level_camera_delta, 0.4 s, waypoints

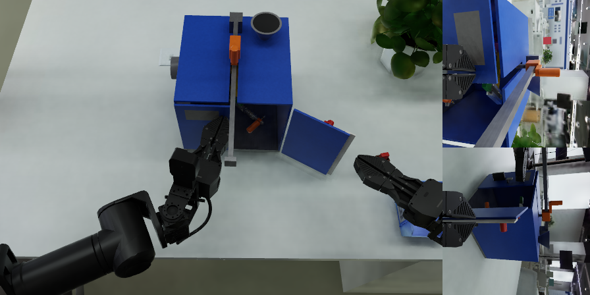R 290 721 335, -70 18 69, 70 0 71, 5. L -9 698 421, 31 18 94, 95 0 -31, 4. Camera 871, -1 89 46, 100 1 0

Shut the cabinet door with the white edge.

R505513540500499500498 L499498502500500500499
